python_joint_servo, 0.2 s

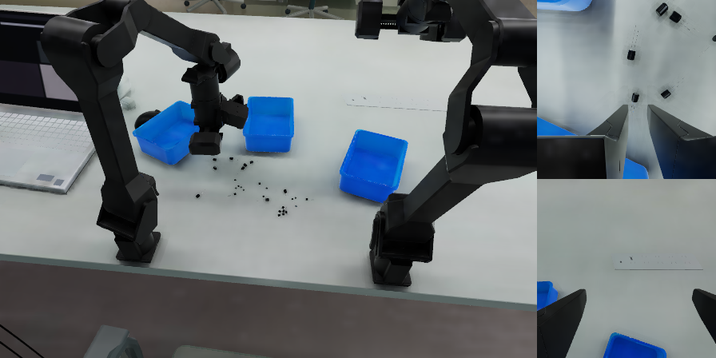R joints 0 70 74 -45 1 0, 351 -232 281, 76 -2 -65, -1 -100 1, 86. L joints -19 95 58 -54 0 65, 258 143 38, 0 0 -100, -100 -10 0, 15. Camera -341 -42 557, 70 6 -71, 10 -100 1
right.servo_j([0.000, 1.217, 1.295, -0.785, 0.016, -0.003])
right.gripper.move(0.086)
left.servo_j([-0.330, 1.658, 1.019, -0.940, -0.002, 1.139])
left.gripper.move(0.015)

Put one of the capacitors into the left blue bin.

left.servo_j([-0.336, 1.678, 0.974, -0.867, -0.005, 1.149])
